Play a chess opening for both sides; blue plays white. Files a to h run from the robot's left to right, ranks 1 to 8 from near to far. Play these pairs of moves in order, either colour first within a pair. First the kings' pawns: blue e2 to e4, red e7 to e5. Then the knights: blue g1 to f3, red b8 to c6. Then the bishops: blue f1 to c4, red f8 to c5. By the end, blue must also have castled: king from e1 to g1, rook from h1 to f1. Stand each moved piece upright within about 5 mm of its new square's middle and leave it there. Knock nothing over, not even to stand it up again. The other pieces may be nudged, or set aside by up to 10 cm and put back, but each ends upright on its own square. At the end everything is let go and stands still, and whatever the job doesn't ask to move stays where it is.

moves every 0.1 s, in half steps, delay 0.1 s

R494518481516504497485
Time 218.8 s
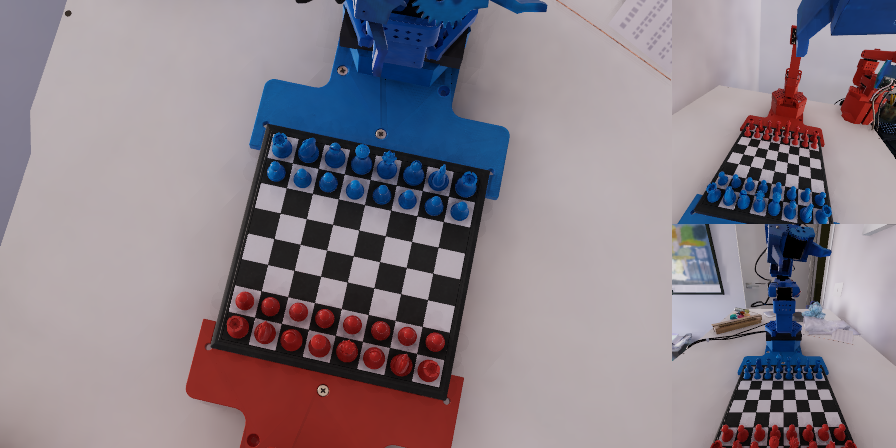C577 R515630298487568428599509491086

R488536462531506491485
R485550460537508492475
R487554466535506490483
R489558476535508490475
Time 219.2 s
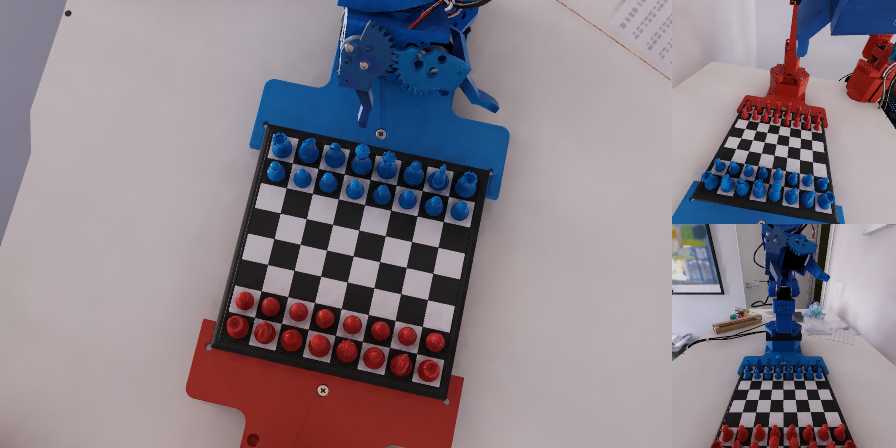C577 R512639290489584446599506489058

R490562482537508490483
R492566490535508490476
R493570497535508490483
R495564507533508491475
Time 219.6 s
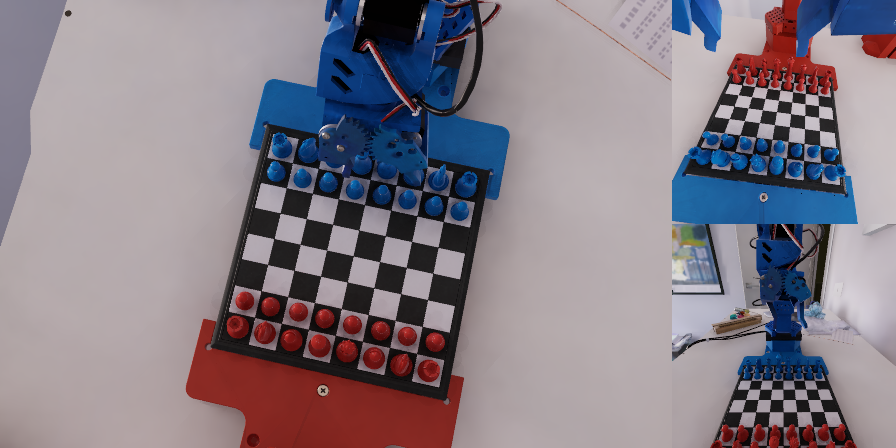C577 R510653288493595471599503486029

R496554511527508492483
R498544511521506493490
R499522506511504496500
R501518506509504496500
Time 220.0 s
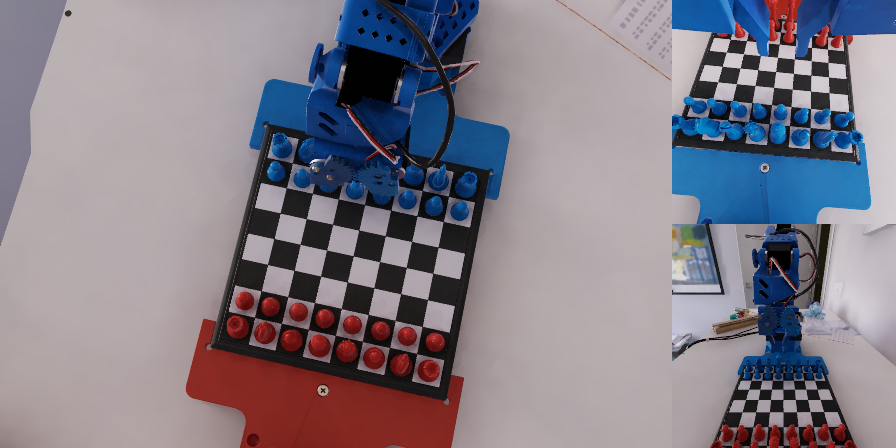C577 R510662290496599486599501484012

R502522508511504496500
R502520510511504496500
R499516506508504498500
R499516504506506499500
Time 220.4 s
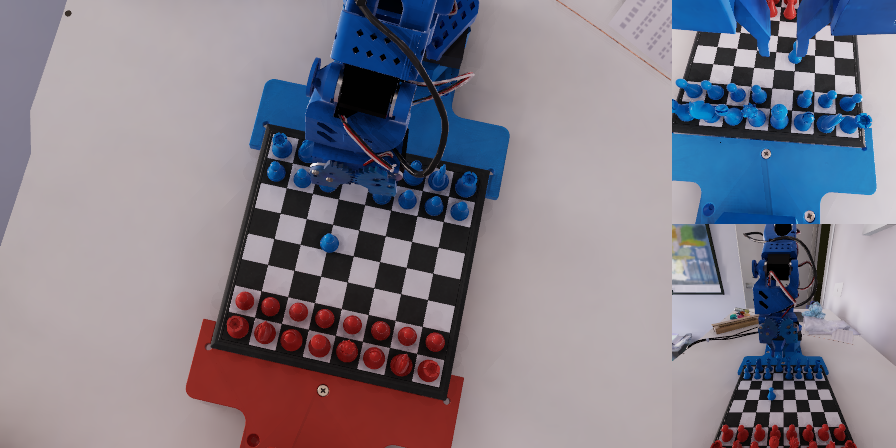C577 R510665292498600493599500483012

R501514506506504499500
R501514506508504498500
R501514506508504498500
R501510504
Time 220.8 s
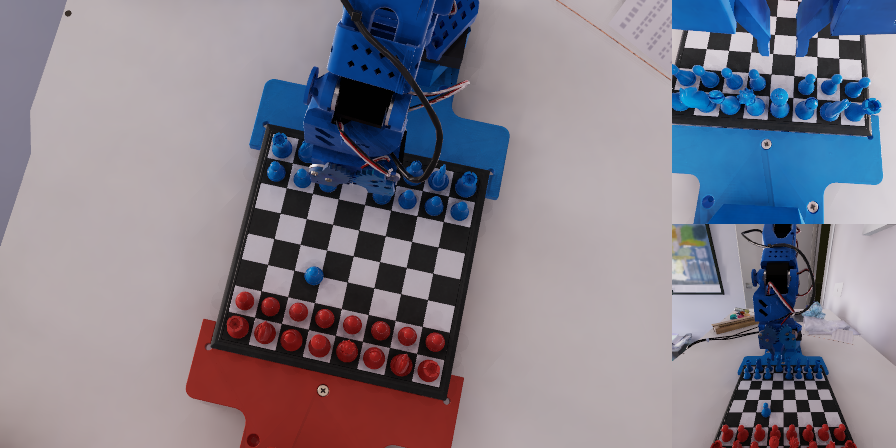C577 R510668294500600499598500481012

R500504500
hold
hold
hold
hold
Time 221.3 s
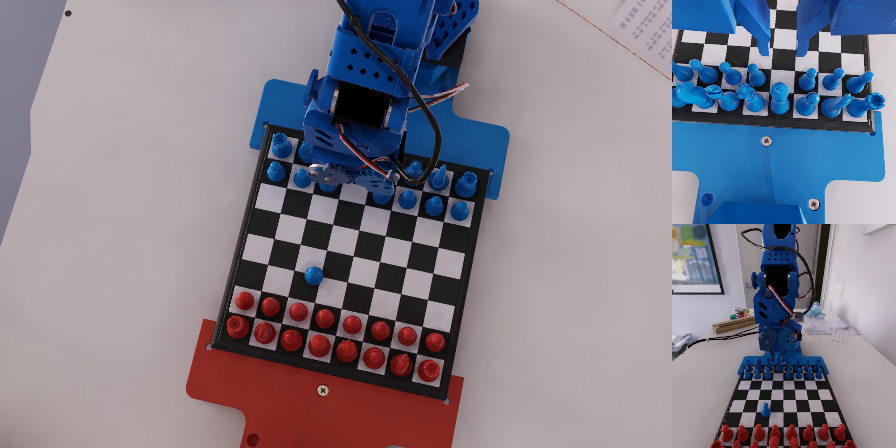C577 R510669294500600500598500481012

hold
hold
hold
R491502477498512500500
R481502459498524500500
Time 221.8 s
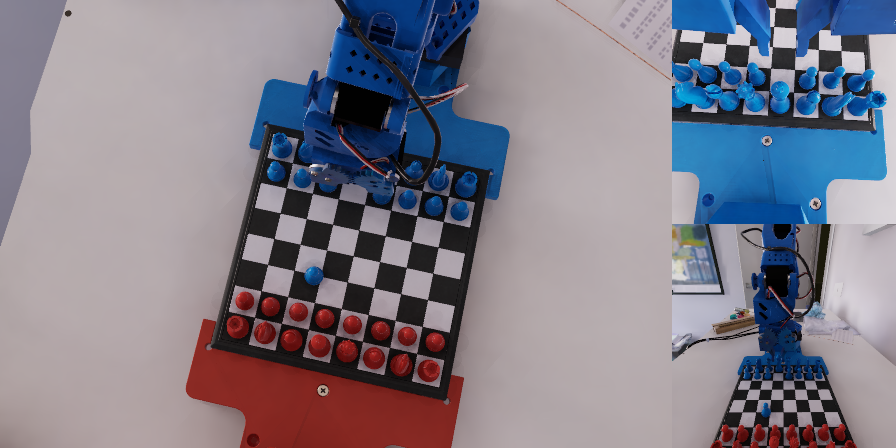C577 R510669293500600500598500478012

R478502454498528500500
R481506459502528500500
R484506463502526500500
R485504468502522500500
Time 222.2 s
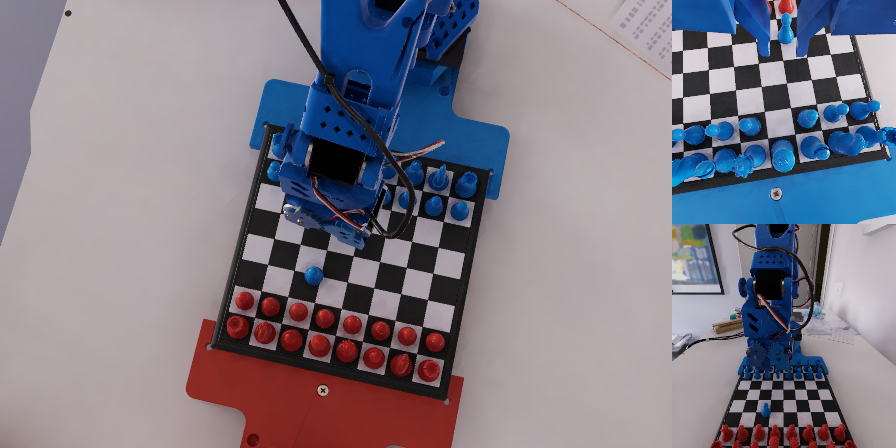C577 R505670283500600498590499457012

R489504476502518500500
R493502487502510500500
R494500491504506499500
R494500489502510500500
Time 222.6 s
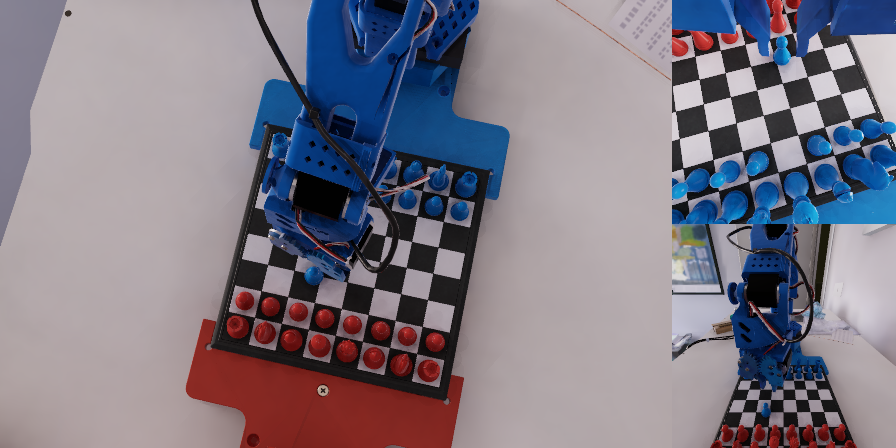C577 R503671279500600499586499449012

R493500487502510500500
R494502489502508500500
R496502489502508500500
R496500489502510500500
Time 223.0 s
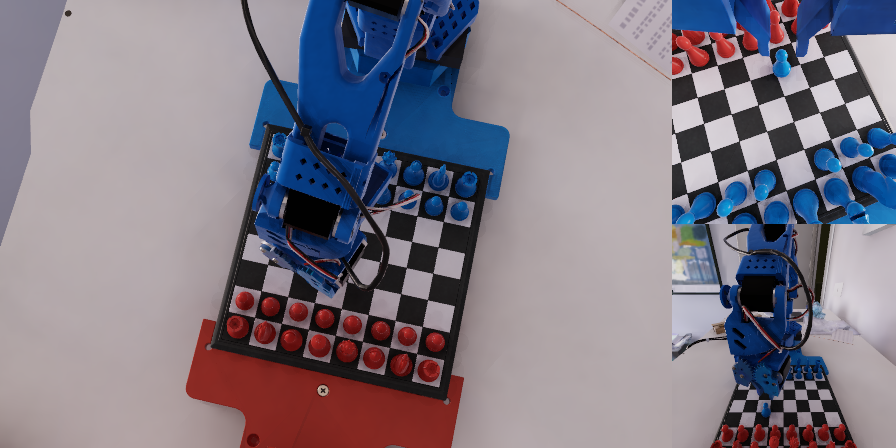C577 R502672276500600499582499443012

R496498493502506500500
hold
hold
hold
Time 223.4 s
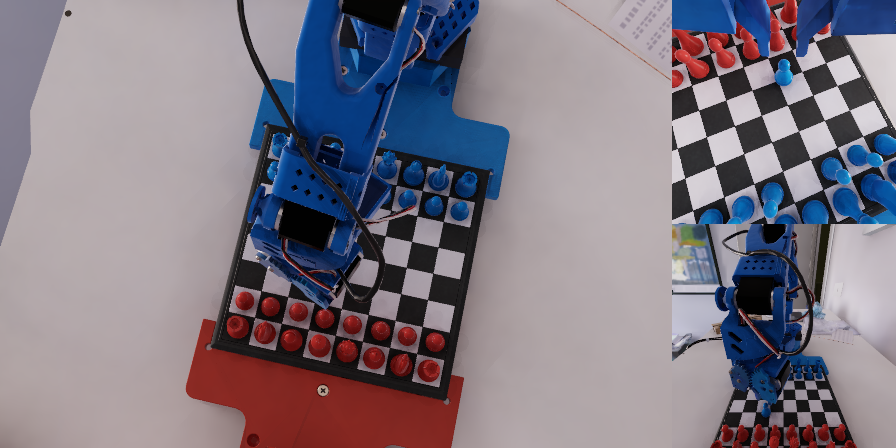C577 R502672275500600498581499441012

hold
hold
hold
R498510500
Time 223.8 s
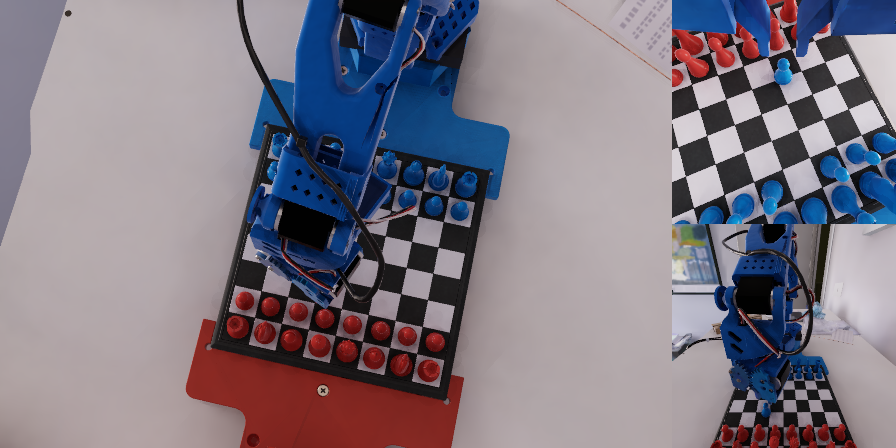C577 R502671275501600499581499441012

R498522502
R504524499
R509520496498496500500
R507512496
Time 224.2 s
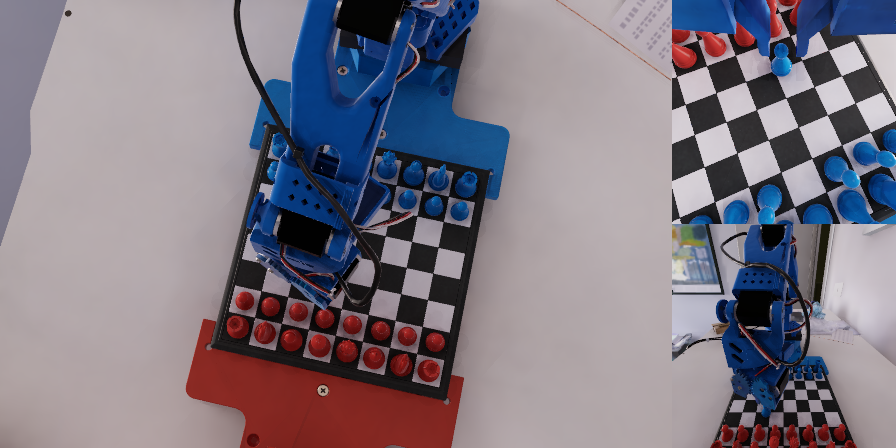C577 R502676275501600501580500440012

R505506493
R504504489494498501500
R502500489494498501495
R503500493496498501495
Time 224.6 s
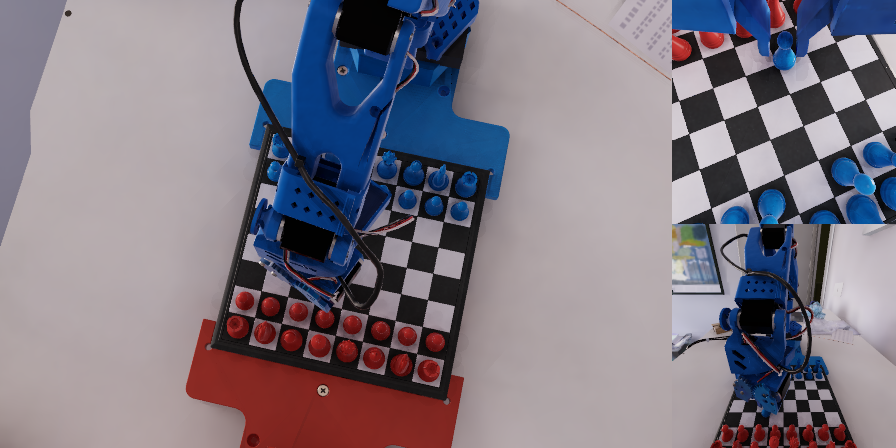C577 R502677275501600501580500440010

R503500495496498501495
R503500495496500501495
R503500495
R503500497
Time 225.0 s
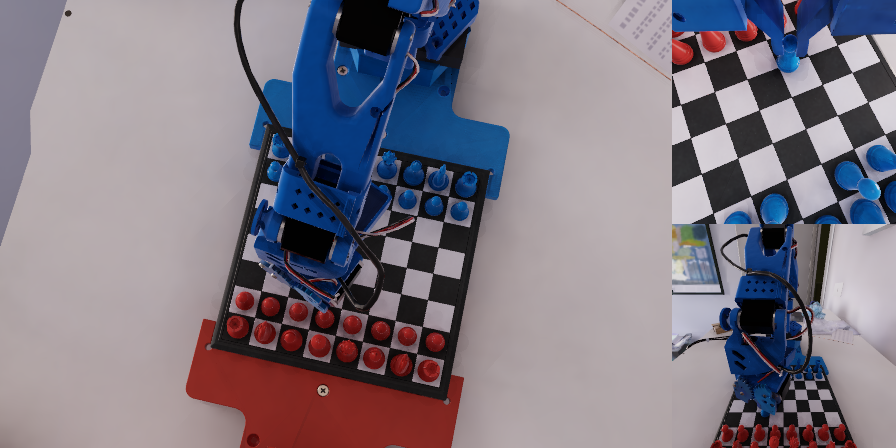C577 R502676274501600500580499440004

R500500498498498500507
R502486500
R502470500
R500478502
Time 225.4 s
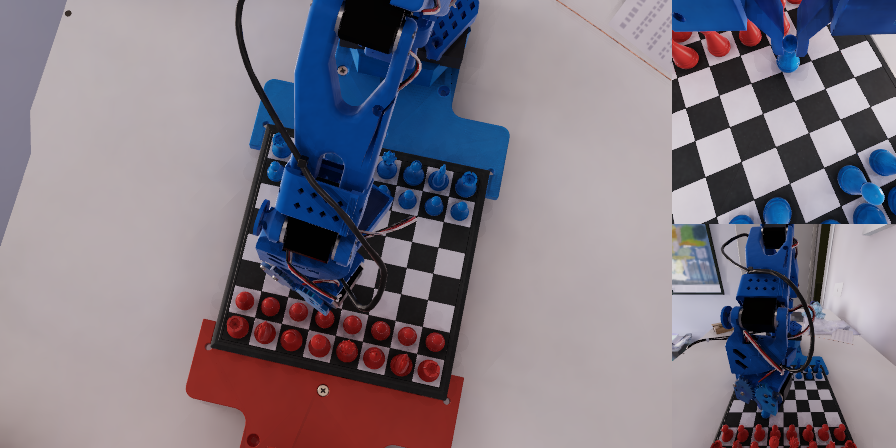C577 R502674274500600498580499440005

R500494502
hold
hold
hold
hold
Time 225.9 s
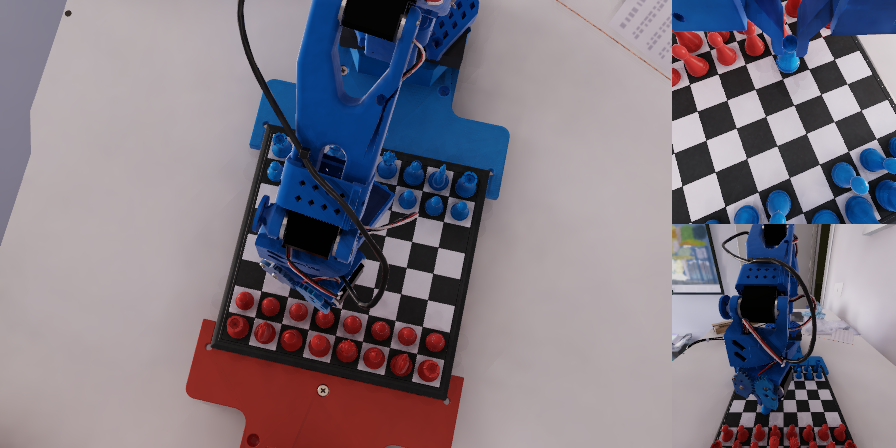C577 R502673274500600498580499440005

hold
hold
hold
R509500514500510500500
R520500526500518500500
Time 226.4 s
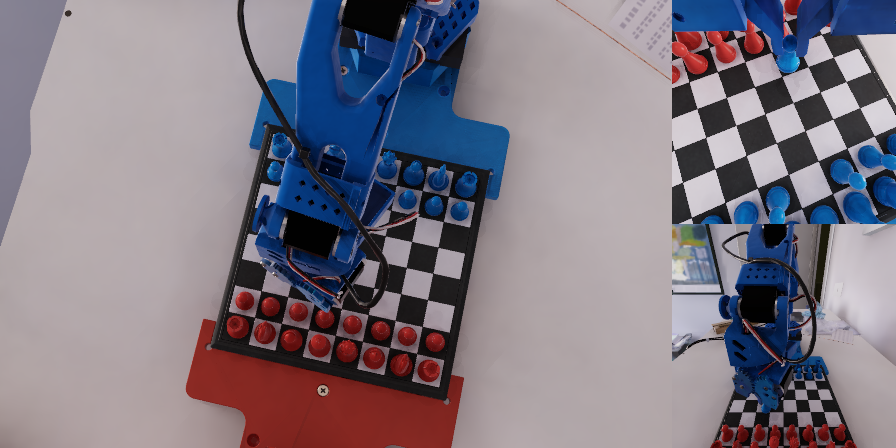C577 R503673275501600500580499439005

R514502519500514500500
R509504514498510500500
R511506514496512501500
R511506514498512500500
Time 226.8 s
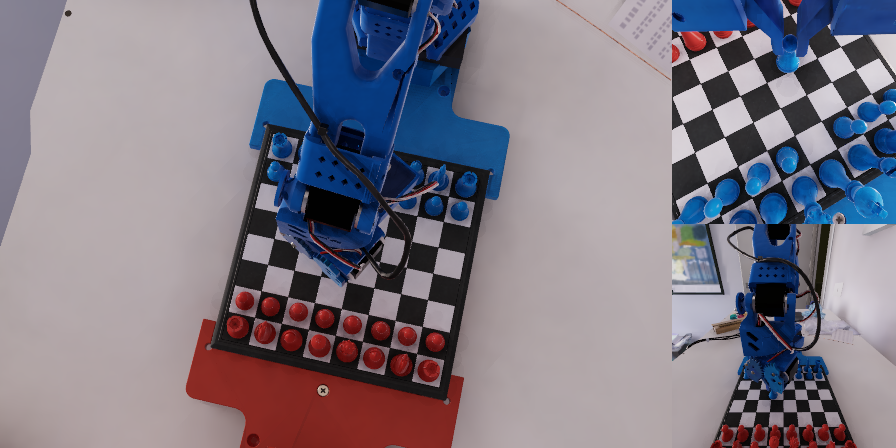C577 R506674280501600501573500432005

R506504511498510500500
R506504507498508500500
R503508503
R502512502500502500500
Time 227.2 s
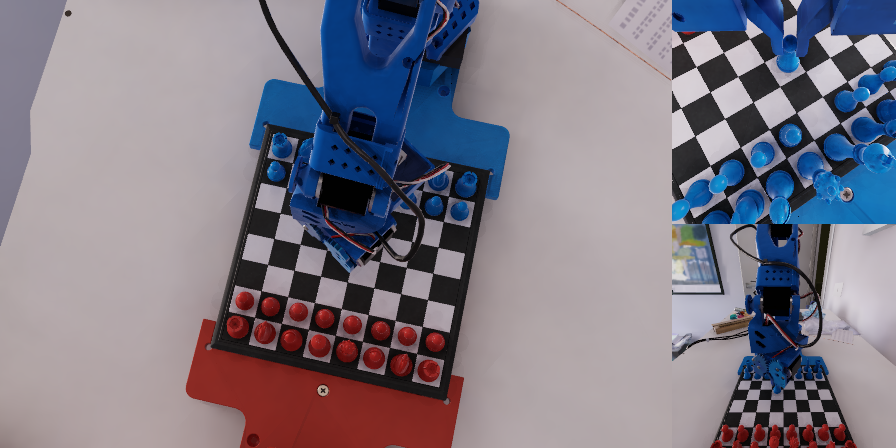C577 R508675282501600501569500428005

R500514502
R500512500
R500506500
hold
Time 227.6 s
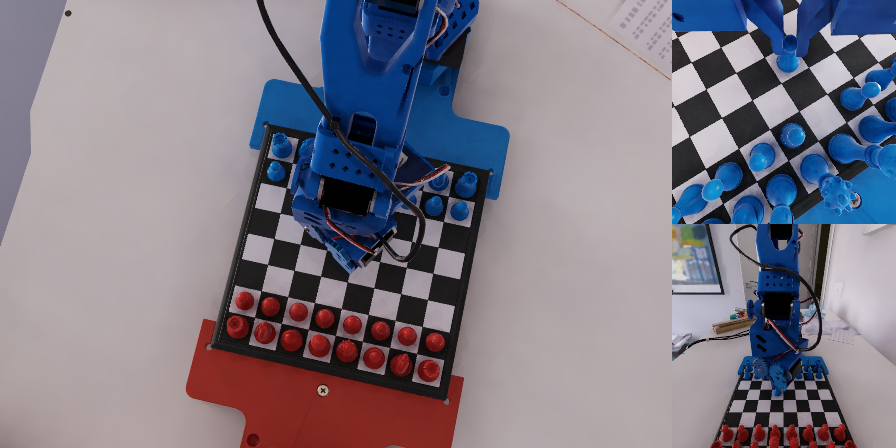C577 R508676282501600501569500428005

hold
hold
hold
hold
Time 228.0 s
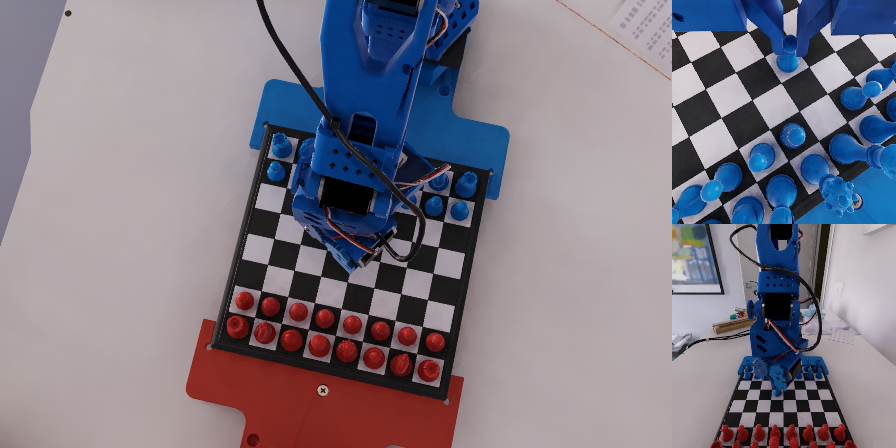C577 R508676282501600500569500428005

hold
R500500500500500500514
R500500500500500500507
R497484503
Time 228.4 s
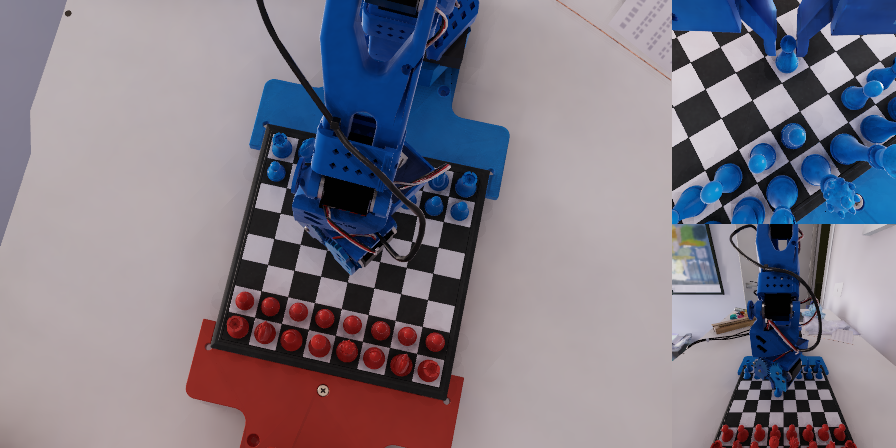C577 R508676282500600500569500428011

R493468506
R488470484500502500500
R486480464
R486488454500502500500
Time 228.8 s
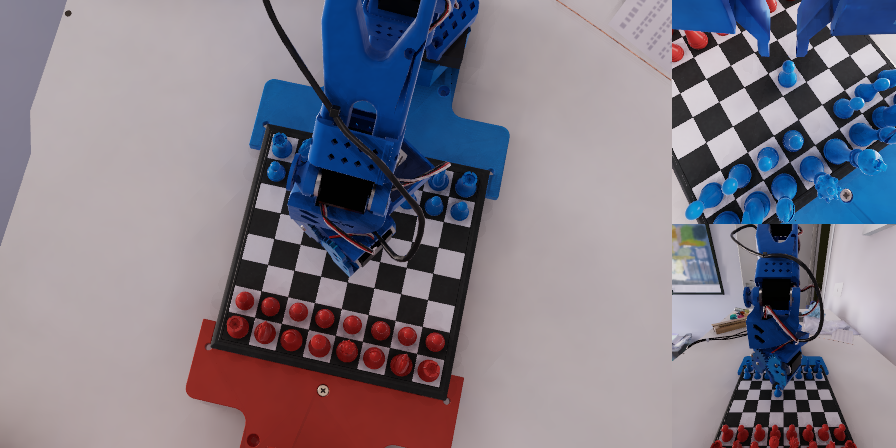C577 R507672280500600499569499427012

R488498462
R489500470
R493498485
R495498487
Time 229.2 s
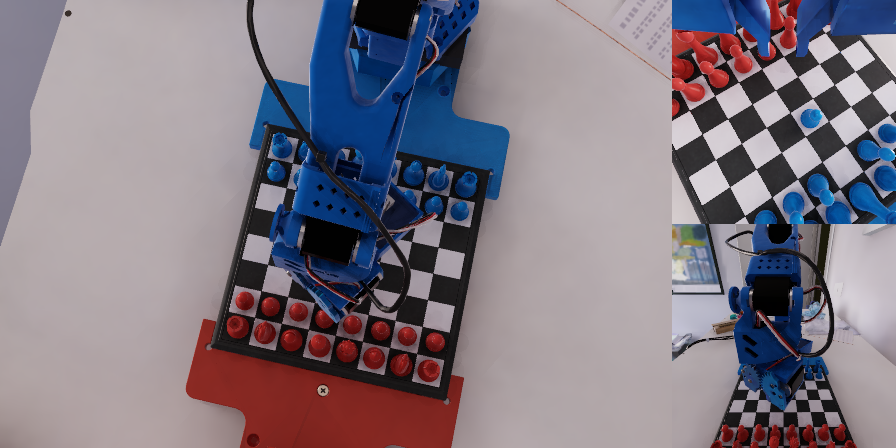C577 R505671272500600499568499427012

R497500484
R499500484
R499500486502498500500
R499500488
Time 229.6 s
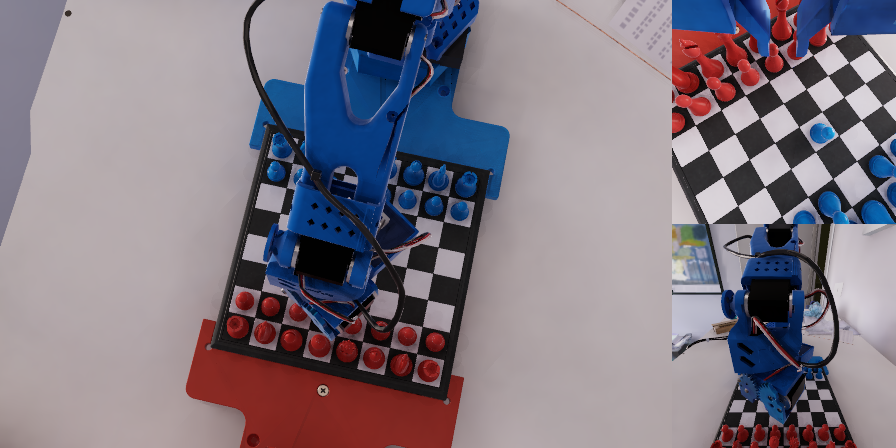C577 R504672269501600499568499427012

R499500488
R501500485
R500498492
hold
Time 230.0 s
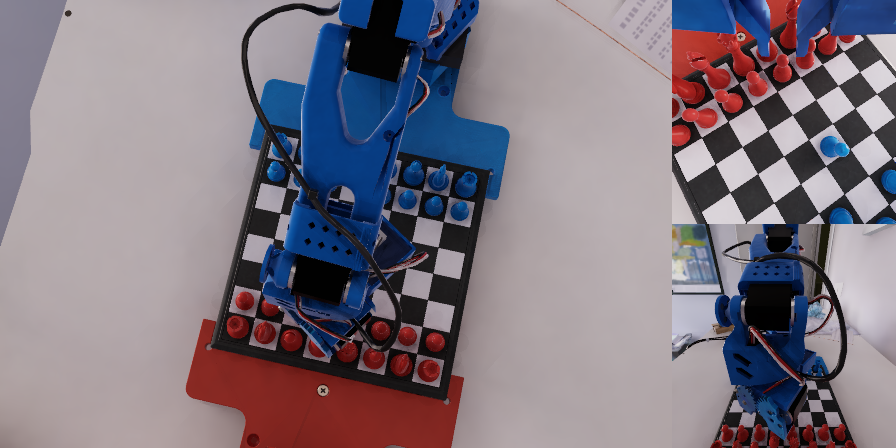C577 R504672266501600499568499427012

hold
hold
hold
hold
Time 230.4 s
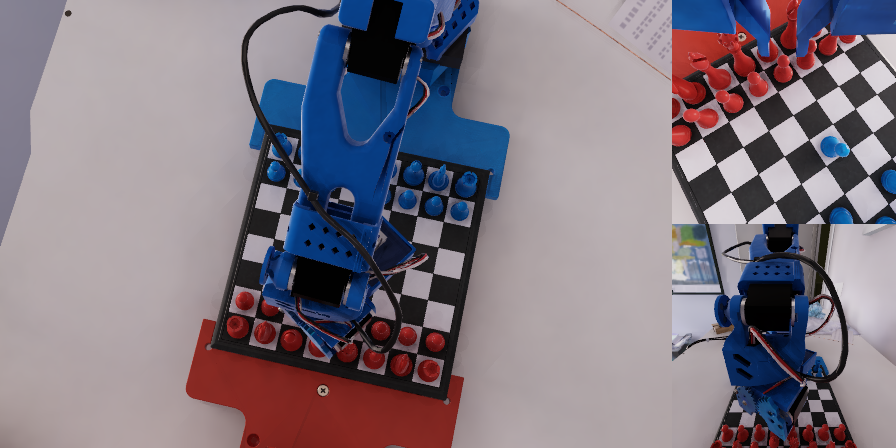C577 R504672266501600500568499427012

hold
hold
R496508501
R492518502500502500500
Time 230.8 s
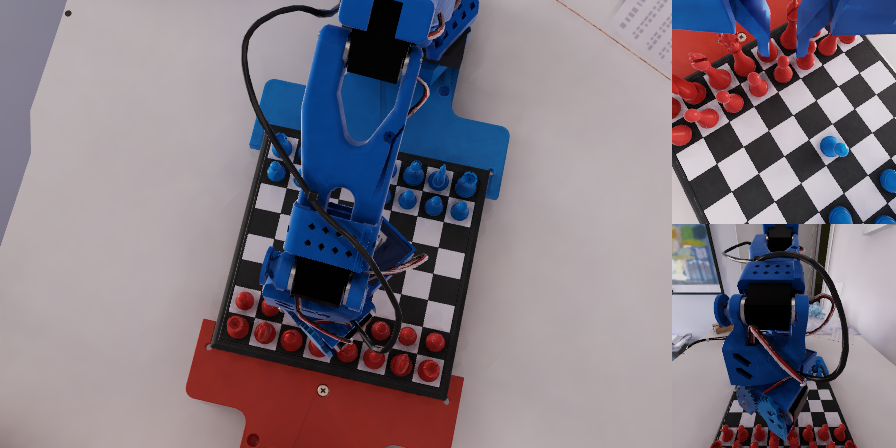C577 R504672267501600501568500427012

R498522498498500500500
R506520490494496501500
R507514492
R505508493
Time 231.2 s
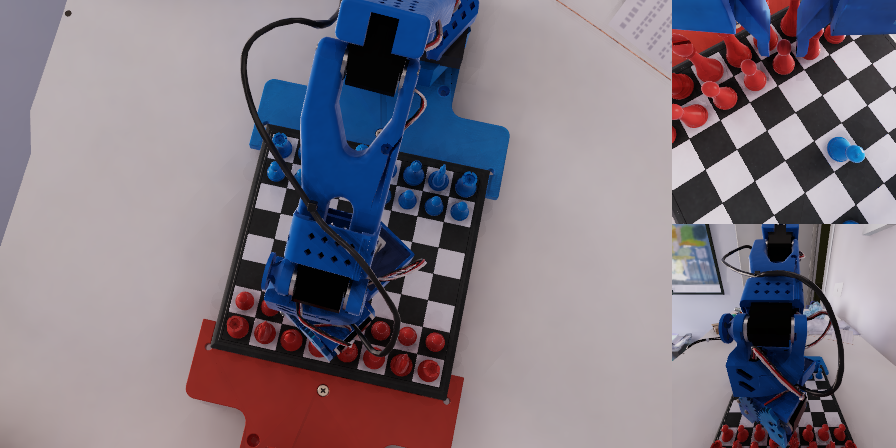C577 R504676266501600501569500428012

R501504494498500500495
R499502496498500500495
R500502498498500500495
R500502500498500500495
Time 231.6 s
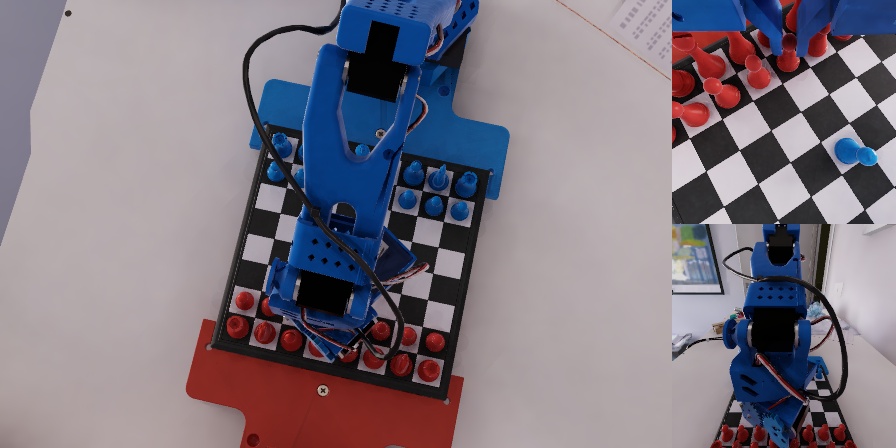C577 R504676266501600500569500428005

hold
hold
hold
R500484500500500500507
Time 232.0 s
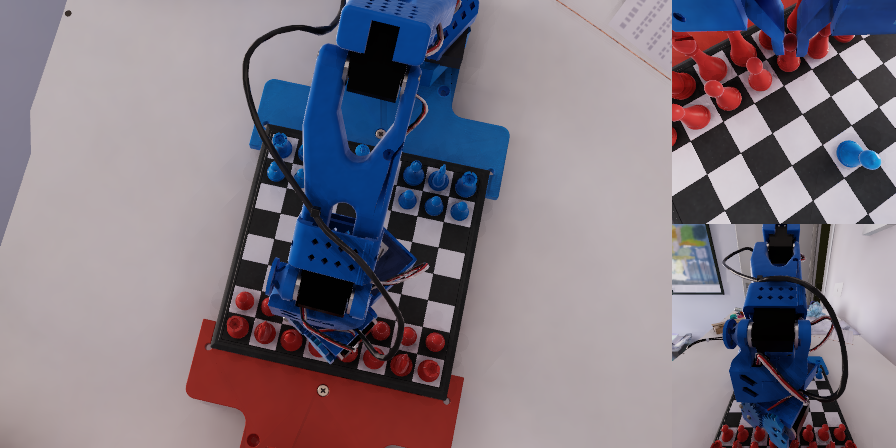C577 R504676265501600499569499428004

R500470500
R500478500
R500492500
hold
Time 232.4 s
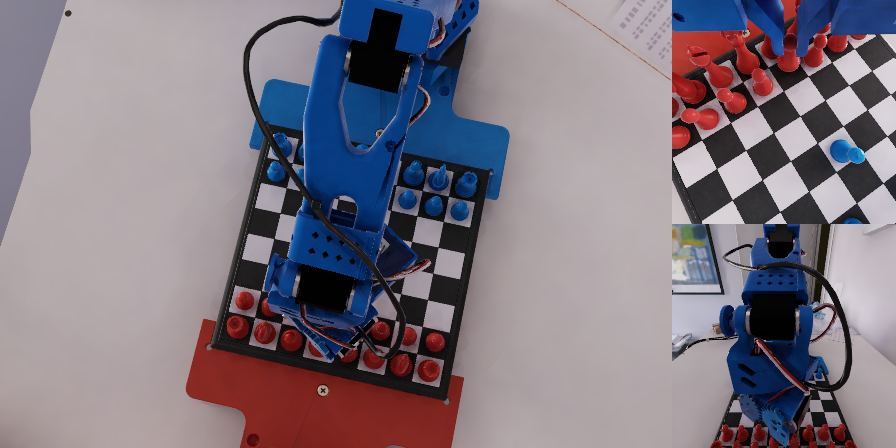C577 R504674265501600499569499428004

hold
hold
R503500512502512500500
R506500519500522500500
R500502527500528500500
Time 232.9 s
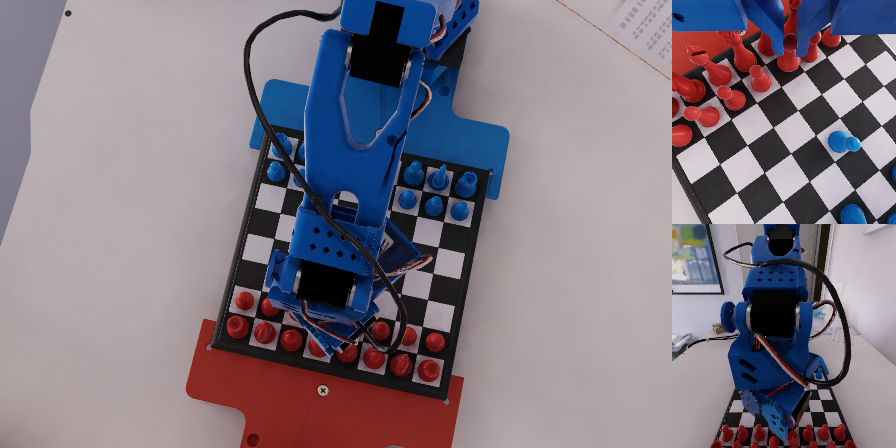C577 R505673268501600501562500422004

R493500526498532500500
R495502526498532500500
R499502525498530500500
R499500515500518500500
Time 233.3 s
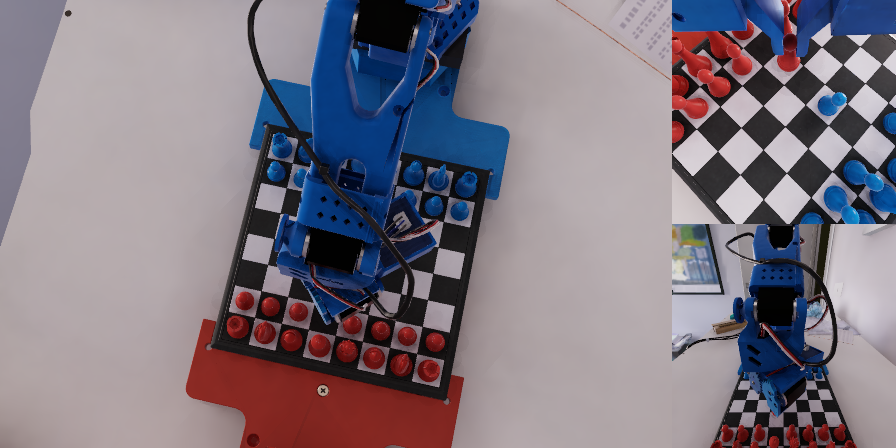C577 R506674273501600500544500410004

R496502511500516500500
R499506513498520500500
R499508515498520500500
R498510509500510500500
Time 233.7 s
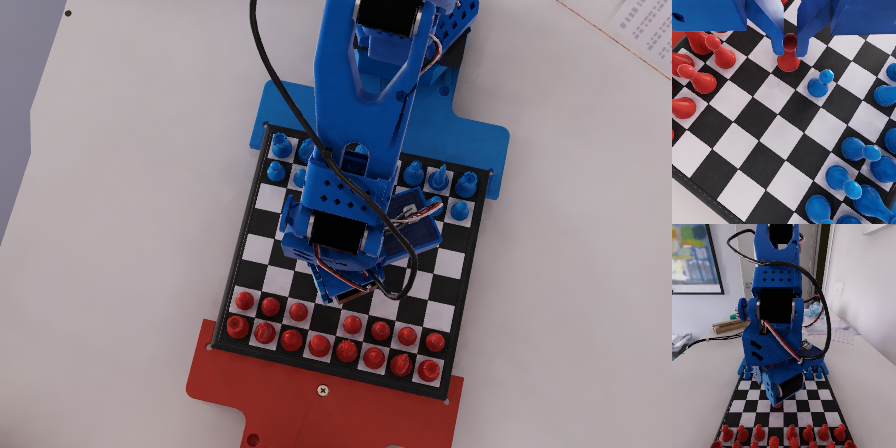C577 R506675276501600500532500405004

R497512505
R499514504502500500500
R499512504
R496506501
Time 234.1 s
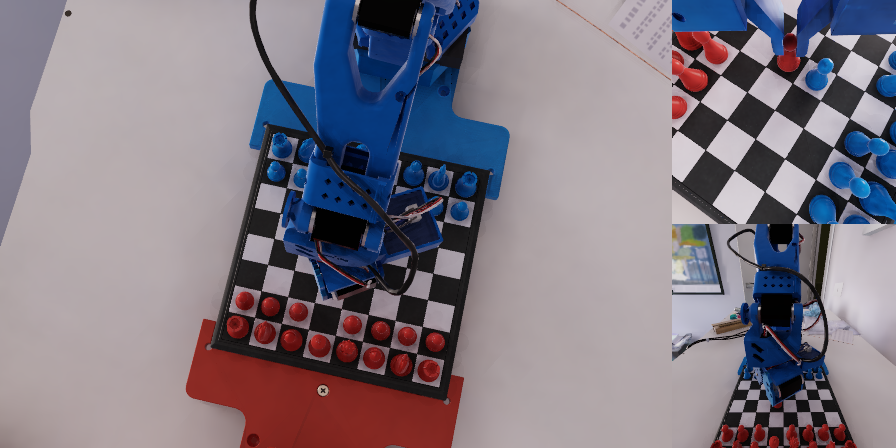C577 R506676276501600501532500405004

R496502501
hold
hold
hold
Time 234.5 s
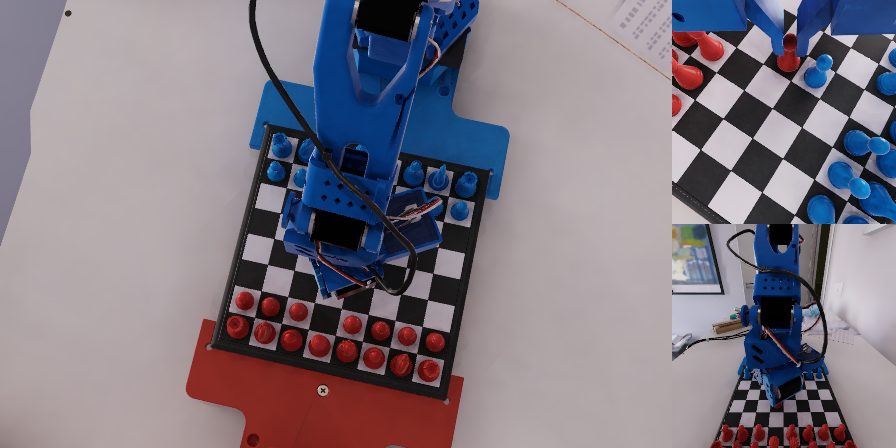C577 R506676276501600501531500405004

hold
hold
hold
hold
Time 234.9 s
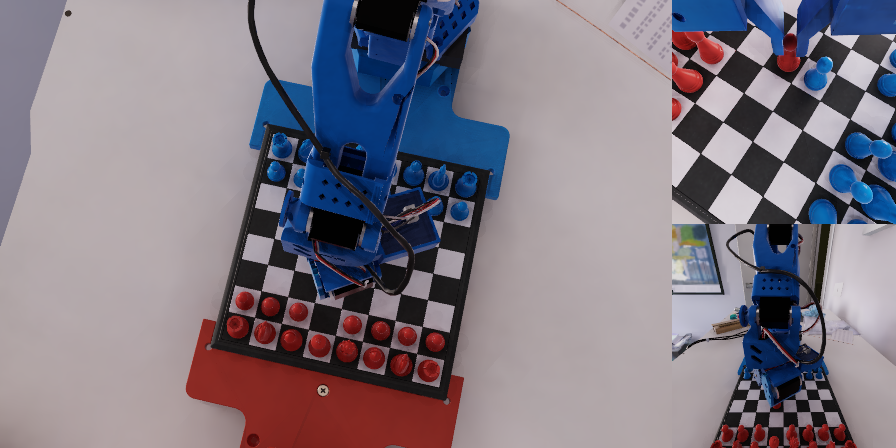C577 R506676276501600500531500405004

R500500500500500500514
R500500500500500500513
R500484502500500500509
R499468504
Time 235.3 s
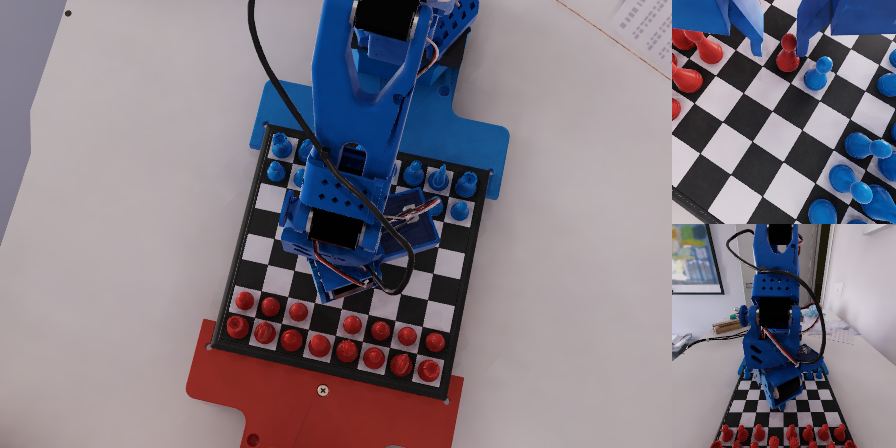C577 R506676276501600500531500405016

R511466485502514500500
R528472467504526499500
R533474454500530500500
R532482456502532500500
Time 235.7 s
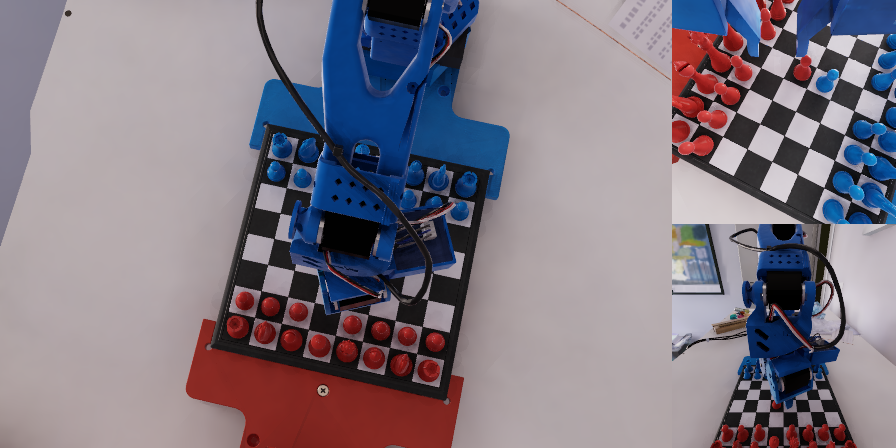C577 R509669271501600500513500401017

R530488459502530500500
R530492461500526500500
R523494473500518500500
R518500480502514500500
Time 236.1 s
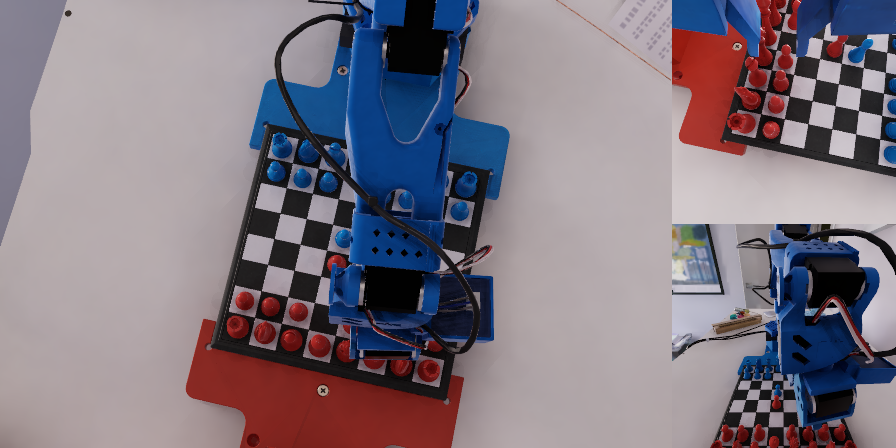C577 R513667263501600500495500400017

R517504482502516500500
R515504484500514500500
R514504487502510500500
R512504489504508499500
